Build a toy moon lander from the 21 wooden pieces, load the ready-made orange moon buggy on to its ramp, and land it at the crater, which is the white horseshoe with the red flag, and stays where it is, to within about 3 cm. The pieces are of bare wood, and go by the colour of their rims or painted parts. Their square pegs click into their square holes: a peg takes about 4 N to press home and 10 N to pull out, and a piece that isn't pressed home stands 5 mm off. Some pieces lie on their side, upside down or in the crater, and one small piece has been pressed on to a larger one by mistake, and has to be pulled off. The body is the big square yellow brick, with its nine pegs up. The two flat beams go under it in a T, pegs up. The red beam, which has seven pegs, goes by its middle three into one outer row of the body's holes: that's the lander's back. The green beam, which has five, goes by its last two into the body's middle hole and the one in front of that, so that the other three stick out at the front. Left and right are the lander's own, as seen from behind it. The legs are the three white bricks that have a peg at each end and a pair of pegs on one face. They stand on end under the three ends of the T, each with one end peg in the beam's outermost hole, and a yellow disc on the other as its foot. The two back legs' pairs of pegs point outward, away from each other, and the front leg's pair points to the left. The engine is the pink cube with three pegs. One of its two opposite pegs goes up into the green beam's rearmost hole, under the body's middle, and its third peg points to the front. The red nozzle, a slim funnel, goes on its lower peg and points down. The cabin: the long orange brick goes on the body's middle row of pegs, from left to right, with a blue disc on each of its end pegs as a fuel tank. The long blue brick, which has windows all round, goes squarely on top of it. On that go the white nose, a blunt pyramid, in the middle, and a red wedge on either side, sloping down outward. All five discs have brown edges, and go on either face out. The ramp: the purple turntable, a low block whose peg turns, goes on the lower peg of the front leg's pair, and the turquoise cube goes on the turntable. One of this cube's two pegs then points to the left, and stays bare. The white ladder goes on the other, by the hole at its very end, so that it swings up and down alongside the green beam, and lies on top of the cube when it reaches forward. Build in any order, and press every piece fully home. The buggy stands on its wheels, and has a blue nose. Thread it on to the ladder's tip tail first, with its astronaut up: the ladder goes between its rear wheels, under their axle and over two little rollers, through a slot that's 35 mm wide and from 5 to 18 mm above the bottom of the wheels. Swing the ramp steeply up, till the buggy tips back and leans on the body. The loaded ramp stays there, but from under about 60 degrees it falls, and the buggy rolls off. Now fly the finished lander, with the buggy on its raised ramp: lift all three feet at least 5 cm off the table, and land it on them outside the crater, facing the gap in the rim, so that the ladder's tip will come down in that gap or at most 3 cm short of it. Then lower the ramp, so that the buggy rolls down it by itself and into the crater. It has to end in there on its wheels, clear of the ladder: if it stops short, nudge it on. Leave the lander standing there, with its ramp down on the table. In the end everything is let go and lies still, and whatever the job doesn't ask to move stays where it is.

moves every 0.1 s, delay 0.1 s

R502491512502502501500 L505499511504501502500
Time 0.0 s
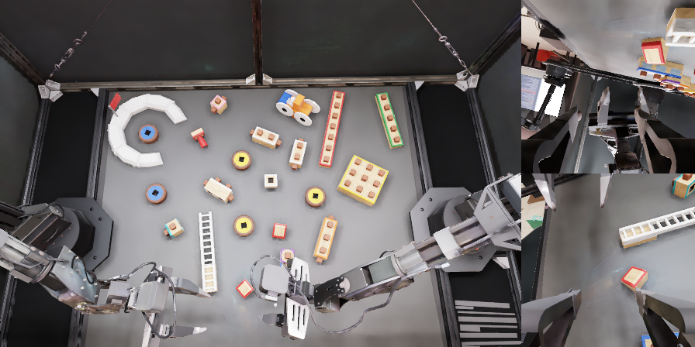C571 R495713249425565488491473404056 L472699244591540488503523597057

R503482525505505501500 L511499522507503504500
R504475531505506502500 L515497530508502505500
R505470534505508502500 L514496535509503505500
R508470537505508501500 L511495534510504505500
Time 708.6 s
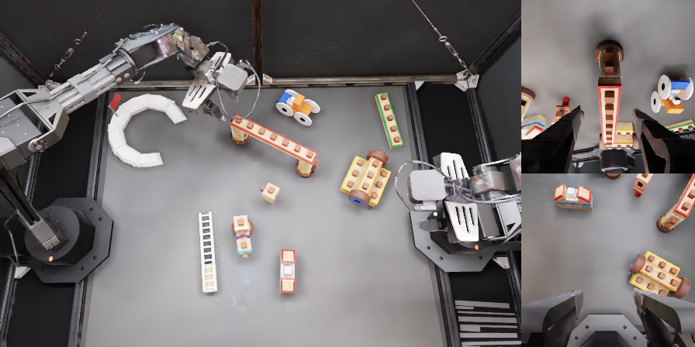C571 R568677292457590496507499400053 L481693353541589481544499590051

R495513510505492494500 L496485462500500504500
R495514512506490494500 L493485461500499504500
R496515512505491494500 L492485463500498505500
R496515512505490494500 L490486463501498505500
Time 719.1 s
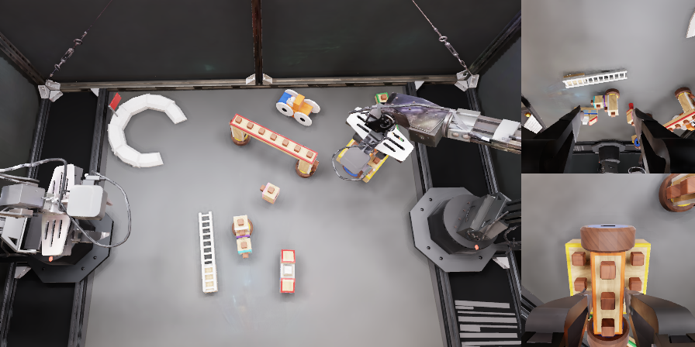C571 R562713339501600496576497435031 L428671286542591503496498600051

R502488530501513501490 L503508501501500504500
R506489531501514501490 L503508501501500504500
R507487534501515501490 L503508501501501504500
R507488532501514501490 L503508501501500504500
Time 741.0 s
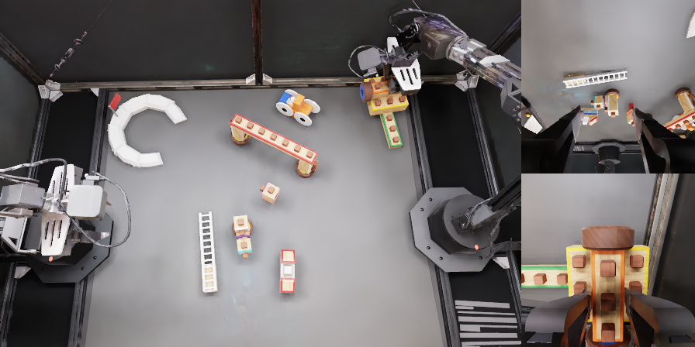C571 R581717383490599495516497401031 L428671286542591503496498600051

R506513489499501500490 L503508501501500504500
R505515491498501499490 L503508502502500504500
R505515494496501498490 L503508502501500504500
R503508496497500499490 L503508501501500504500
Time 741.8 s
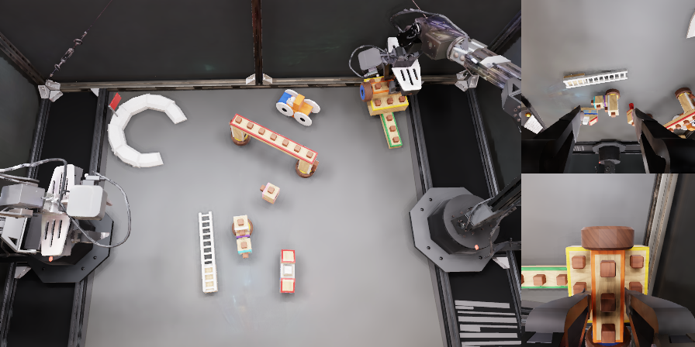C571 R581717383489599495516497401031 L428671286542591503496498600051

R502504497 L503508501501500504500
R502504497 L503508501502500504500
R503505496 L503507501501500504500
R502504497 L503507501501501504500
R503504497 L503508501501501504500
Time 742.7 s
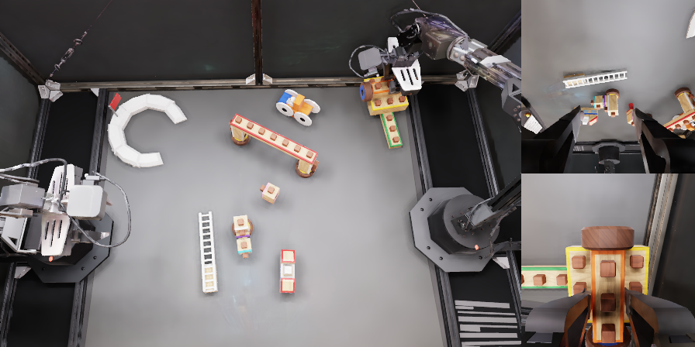C571 R581717383489599495516497401031 L428671286542591503496498600051

R503504497 L503507501501500504500
R503504497 L503508501501500504500
R503504497 L503508501501500504500
R503504498 L503508502501500504500
R501496498500500501490 L503508501501500504500
R500488499501500503490 L503508501502500504500
R501489499501500504490 L503508502502500504500
R501489500501500505490 L503508501501500504500
R500491497501500504490 L503508501501500504500
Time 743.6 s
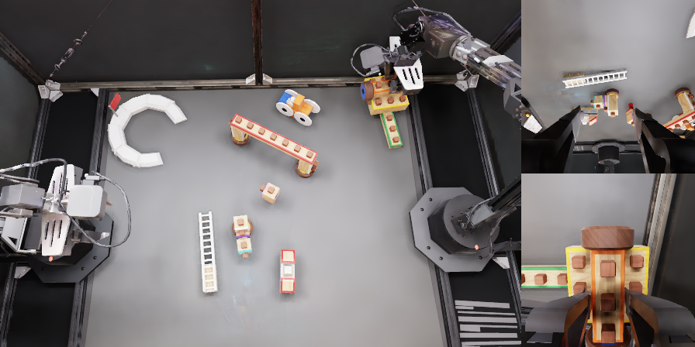C571 R581717383487599495516497401031 L428671286542591504496498600051

R497492493 L503507501501500504500
R498493490 L503508501501501504500
R499493489 L503507501501500504500
R498493488 L503508502501500504500
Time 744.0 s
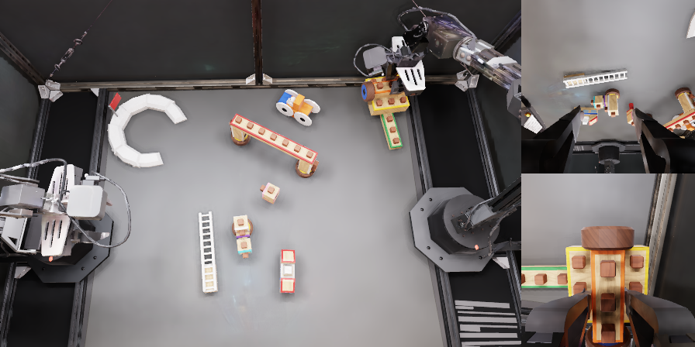C571 R582717382484599495516497401031 L428671285542591503496498600051

R498493489 L503508502501500504500
R498493488 L503508501501500504500
R498493488 L503508502502500504500
R497492491 L503508501501500504500
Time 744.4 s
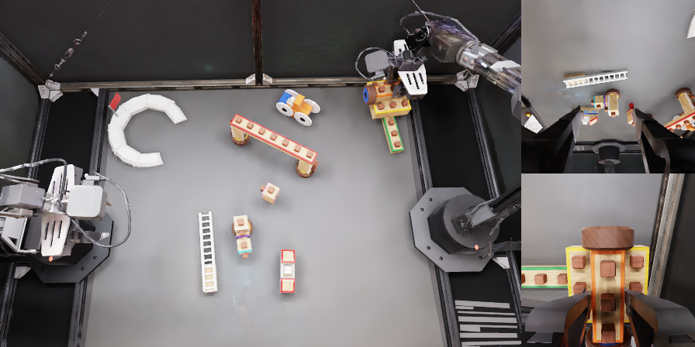C571 R582717379484599495515497401031 L428671285542591503496498600051

R496493494 L503508502502500504500
R495493496 L503508501501500504500
R496493496 L503508501501500504500
R496493496 L503508501501500504500
R496493497 L503508501501501504500
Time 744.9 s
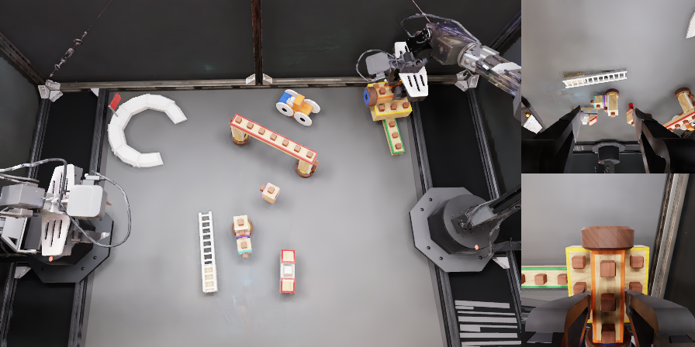C571 R583717378484599495515497401031 L428671286542591504496498600051

R497494498 L503508501501500504500
R497494498 L503508502501500504500
R497494498 L503508502501500504500
R497494498 L503508502502500504500
R497493499 L503507502502500504500
R497494498 L503508502501500504500
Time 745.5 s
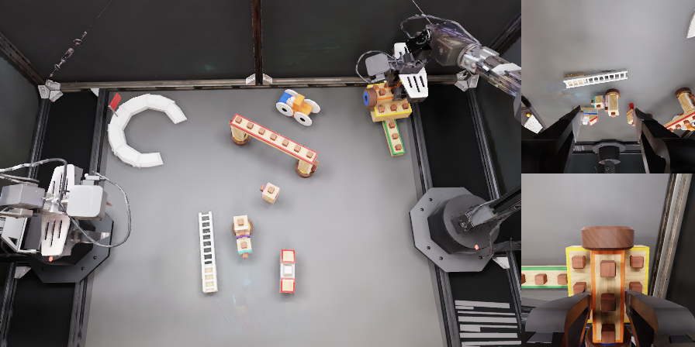C571 R582717377484599495516497401031 L428671285542591503496498600051

R497494498 L503508501501500504500
R497494498 L503508501501500504500
R497494499 L503508501501500504500
R497493499 L503508502501500504500
R497493499 L503508501501500504500
R497494499 L503507502501500503500
R497494499 L503508502501500504500
R497494498 L503508501502500504500
R496493499 L503508502502500504500
R498495499 L503508502501500504500
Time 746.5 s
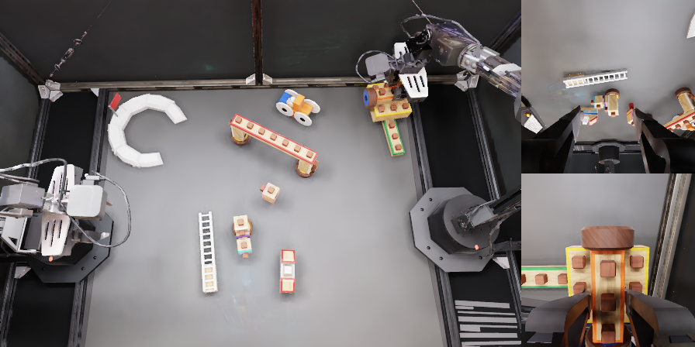C571 R582716377484599495516497401031 L428671286542591503496498600051

R499497500 L503508501501500504500
R499497500 L503508501501500504500
R499498500 L503507502502500504500
R499497500 L503508502502500504500
R500498500 L503508501501501504500
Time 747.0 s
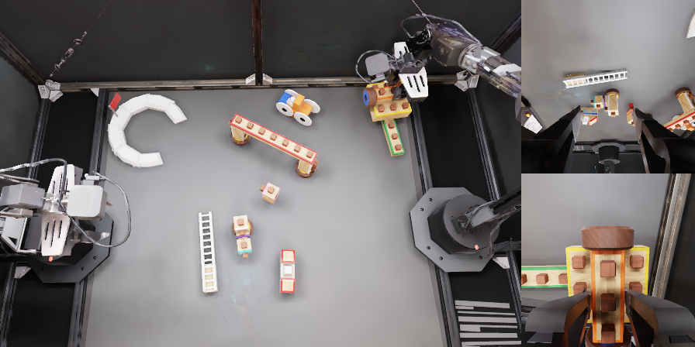C571 R582716377484599495516498401031 L428671286542591504496498600051

R499498501 L503508501501500504500
R499498500 L503508501501500504500
R499498499 L503508501501500504500
R499498500 L503508501501500504500
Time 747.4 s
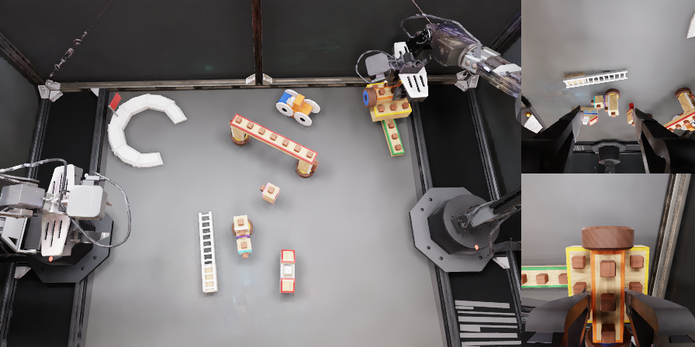C571 R582715377484599495516498401031 L428671285542591503496498600051

R499498499 L503507501501501504500
R499497500 L503508501501500504500
R498494501501499500490 L503508502502500504500
R497492502501498500490 L503508502502500504500
R498494501 L503508502501500504500
R500497502 L503508501501500504500
R499499503 L503508501501500504500
R500500502 L503508501501500504500
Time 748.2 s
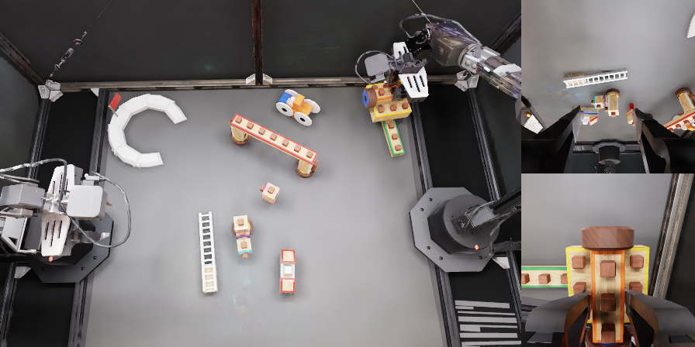C571 R581715376484599494518497402031 L428671285542591503496498600051

L503508501501500504500
L503508502501500504500
L503508502502500504500
L503508502502500504500
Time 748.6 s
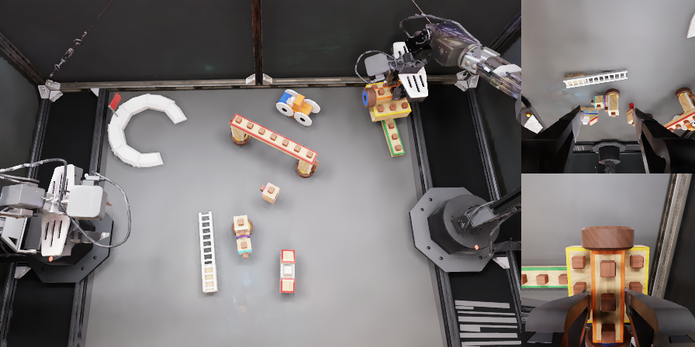C571 R581715377484599495518498402031 L428671285542591503496498600051

L503508501501500504500
L503507501501500504500
L503508502501500504500
L503508501501500504500
L503508501501500504500
L502508501501500504500
L503508501501500504500
L503508501501500504500
L503508501501500504500
L503508501501500504500
R500489502501500501490 L503508501501500504500
R499480503503501501490 L503508502501500504500
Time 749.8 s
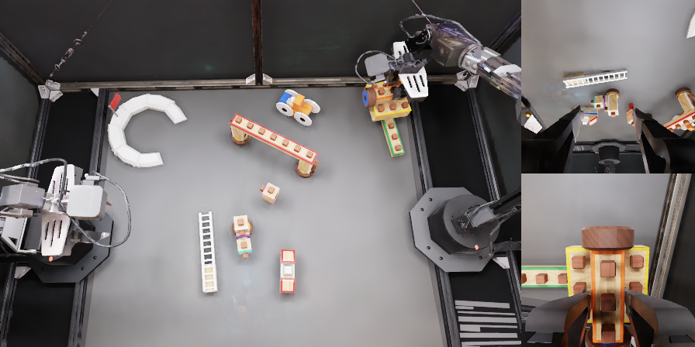C571 R581715377484599496518499402031 L428671286542591503496498600051

R499482502501501501490 L503508501501500504500
R498488502500500500490 L503508501501500504500
R499495501 L503508501501500504500
R499497502 L502508502501500504500
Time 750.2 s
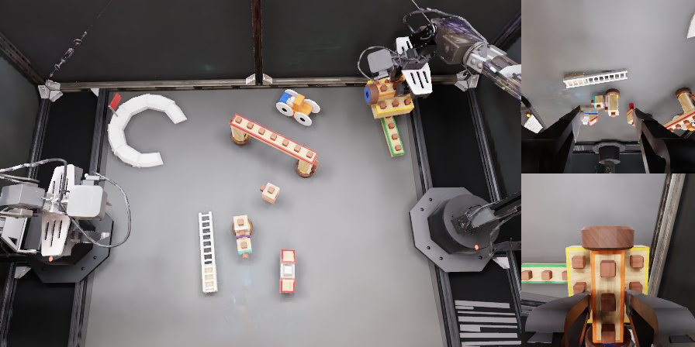C571 R581710377483598496519500402031 L428671285542591503496498600051

R499499502 L503508501501500504500
R499499502 L503508502502500504500
R500499502 L503508502502500504500
L503507502501500504500
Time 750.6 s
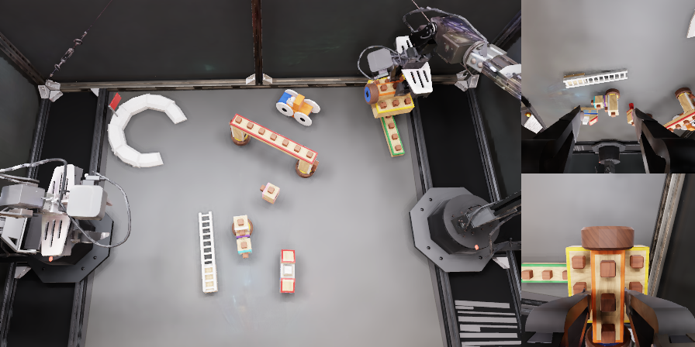C571 R581710377483599496519499402031 L428671286542591503496498600051

L503508501501500504500
L503508500501500504500
L503507501501500504500
R499500502 L503508501501500504500
L503508501501500504500
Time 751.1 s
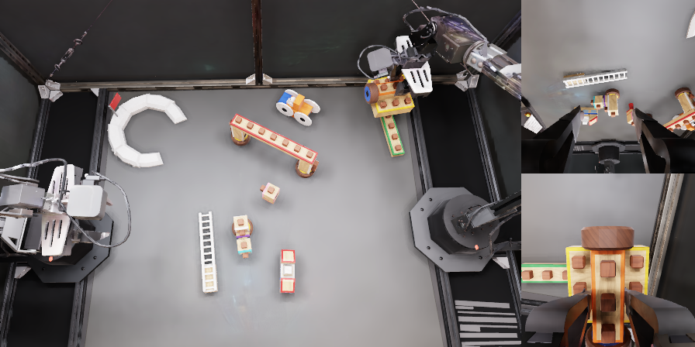C571 R581709377483599496519500402031 L428671286542591503496498600051

L503508501501500504500
L503507501501500504500
L503508501501500504500
R501507498498501499490 L503508501501500504500
R501511496497501499490 L503507502501500504500
R502513496497500499490 L503508501501500504500
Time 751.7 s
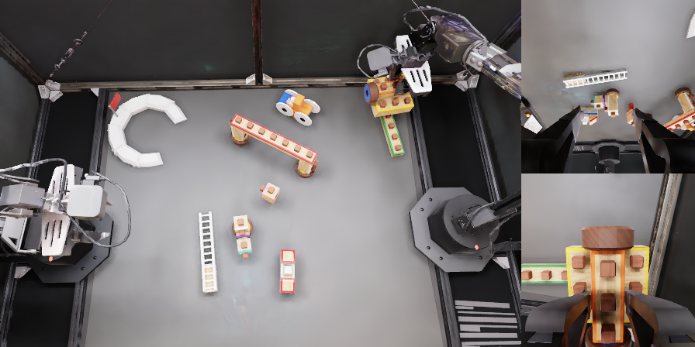C571 R581710377483599496518499402031 L428671286542591503496498600051

R502512495497500499490 L503508501501500504500
R502512494497500499490 L503508502502500504500
R502512495 L503507502502500504500
R503512495497501499490 L503508501501500504500
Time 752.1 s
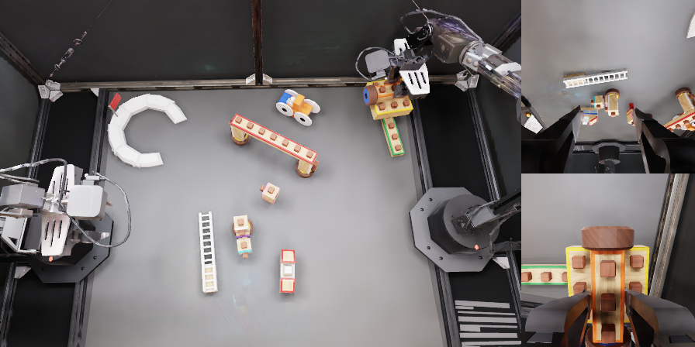C571 R581713377484599494518497402031 L428671286542591503496498600051

R504512495497500499490 L503507502501500504500
R503510495 L503508501501500504500
R503507496 L503508501501500504500
R503505497 L503507501501500504500
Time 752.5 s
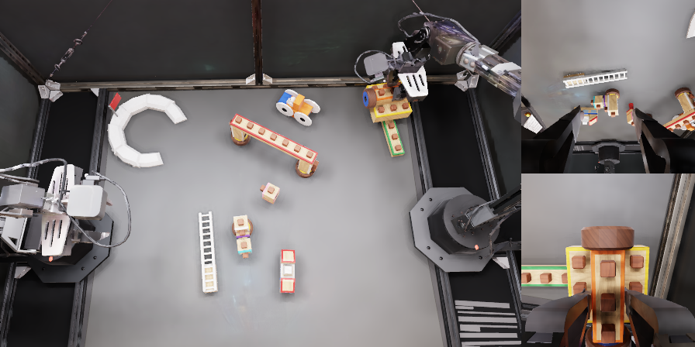C571 R582715376485599492518495402031 L428671286542591503496498600051

R502504497 L503508501501500504500
R503505497 L503508502501500504500
R503505497 L503508501501500504500
R503504497 L503507502502500504500
R503504496 L503508502502500504500
R502504497 L503508502502500504500
R502504497 L503507501501500504500
R502504497 L502508501501500504500
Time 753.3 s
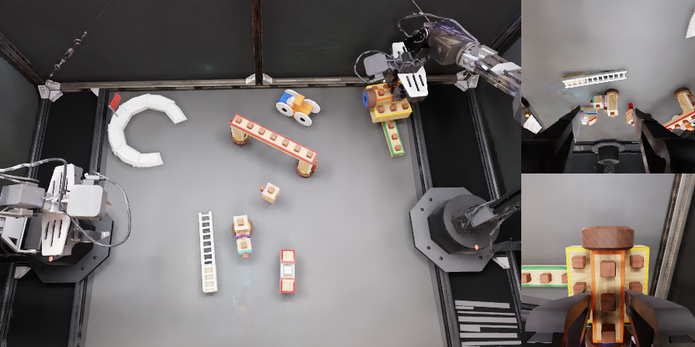C571 R582715376485599492518495402031 L428671286542591504496498600051

R503504497 L502508501501501504500
R503504496 L503508501501500504500
R503504497 L503508500501500504500
R502504496 L503507501501500504500
R503504496 L503508501501500504500
R501494498500500500490 L503508501501500504500
R500485501501500501490 L503508501501501504500
R499485502 L503508501501501504500
R499488502 L503508501501500504500
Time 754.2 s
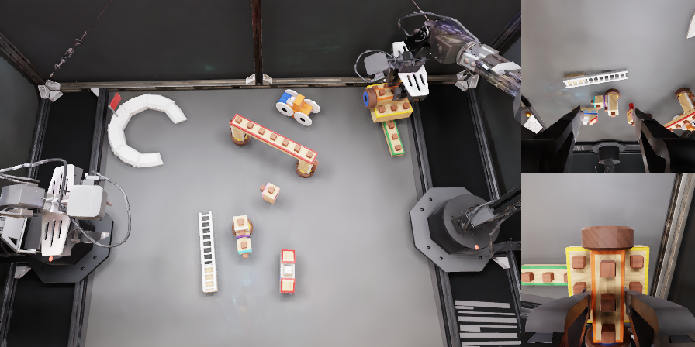C571 R582714376485599492518494402031 L428671285542591503496498600051

R501495501 L503508502502500504500
R501496501 L503507502502500504500
R500496501 L503508502502500504500
R501496501 L503508501501500504500
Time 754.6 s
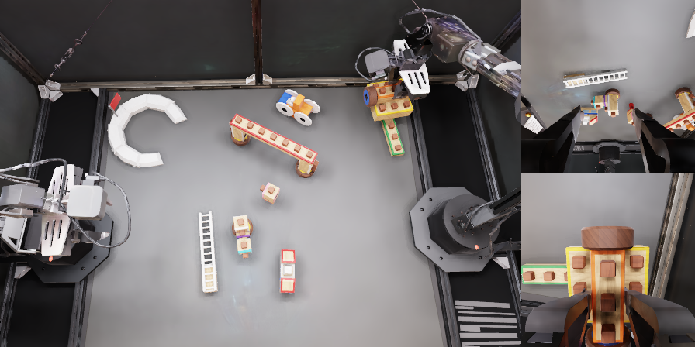C571 R581713376485599492518495402031 L428671286542591503496498600051

R500496501 L503508501501500504500
R501495501 L503508501501500504500
R501496502 L502508501501500504500
R501496501 L503508501501500504500
R501496501 L503508501501500504500
R500496501 L503508501501500504500
R501497500 L503507501501500504500
R501497500 L503508501501500504500
R500496501 L503507501501500504500
R501497500 L503508501501500504500
R501496501 L503508501501500504500
R501497500 L503507501501500504500
R501497500 L503508502501500504500
R500496501 L503508501501500504500
R501499500 L503507501501500504500
R502502498 L503508502502500504500
R503504497 L503508502502500504500
R504505496500500500490 L503508501501500504500
R504505497 L503508501501500504500
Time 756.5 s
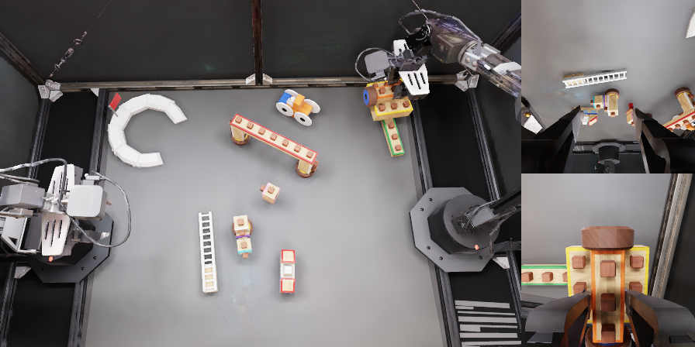C571 R581713376485599493517496402031 L428671286542591504496498600051

R503504498501500500490 L503508501501500504500
R504503499 L502507501501500504500
R503502498 L502508500501500504500
R504501498 L503508501501500504500
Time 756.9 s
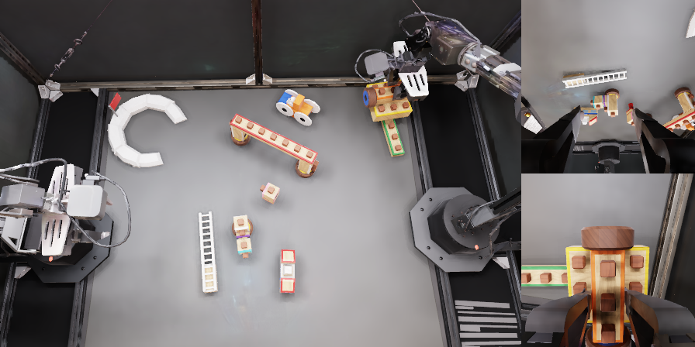C571 R581714376485599494517496402031 L428671286542591504496498600051

R503501498 L503508501501500504500
R503501497 L503507501501500504500
R504501497 L503508501501500504500
R504500498 L503508500501500504500
R503500497 L503508501501500504500
R504500497 L503508501501500504500
R504500498 L503508501501500504500
R503500499 L503508501501501504500
L503508501501501504500
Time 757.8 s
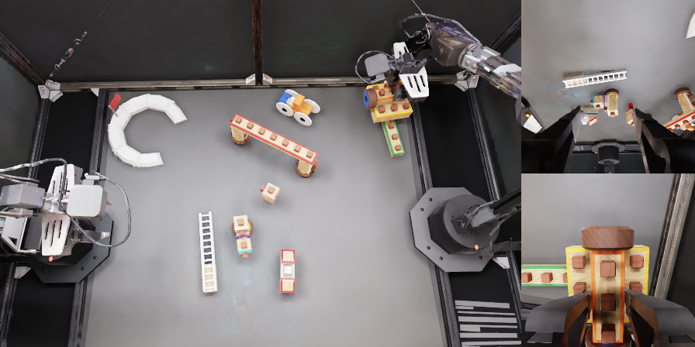C571 R582714376485599494518496402031 L428671286542591504496498600051

L503508501501500504500
L503508502502500504500
L503507502502500504500
L502508502501500504500
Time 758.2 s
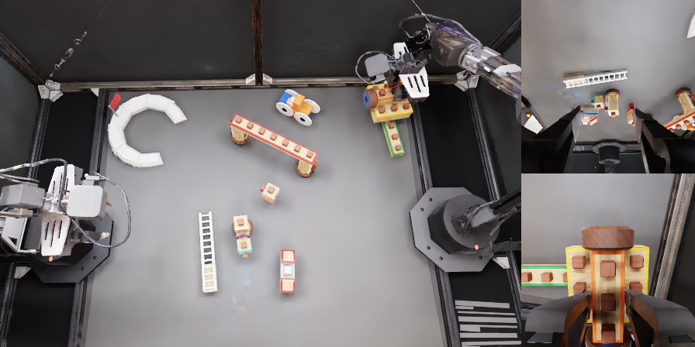C571 R582715376485599494518496402031 L428671286542591503496498600051

L503507501501500504500
L503508501501500504500
L503508502501500504500
L503508501501500504500
R499501501 L503508501501500504500
R498503503 L503508502502500504500
R497503504 L503508502502500504500
R496503504 L503507501501500504500
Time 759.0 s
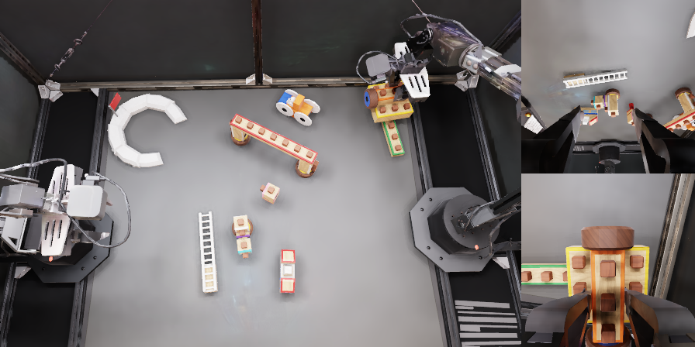C571 R582715376485599494517497402031 L428671286542591503496498600051

R496503504 L503508501501500504500
R497502504 L503508500501500504500
R497501503 L503508501501500504500
R498501504 L503508501501500504500
R497501503 L503507501501500504500
R496501503 L503508501501500504500
R497502503 L503507501501500504500
R498502503 L503507501501501504500
R497502503 L503507501501501504500
R497502503 L503508501501500504500
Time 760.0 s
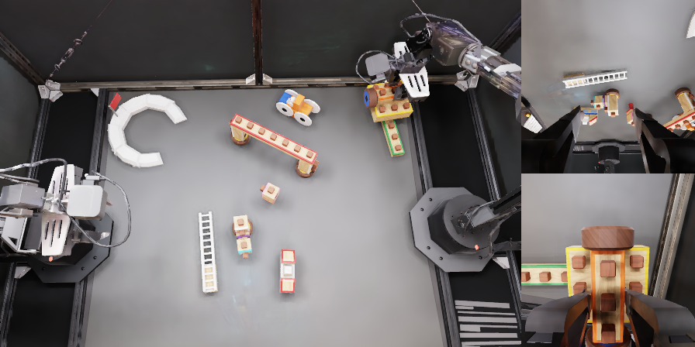C571 R582715376485599494517497402031 L428671286542591503496498600051

R497502502 L503508502502500504500
R497502503 L503508502502500504500
R497502502 L503508501501500504500
R498501503 L503508501501500504500
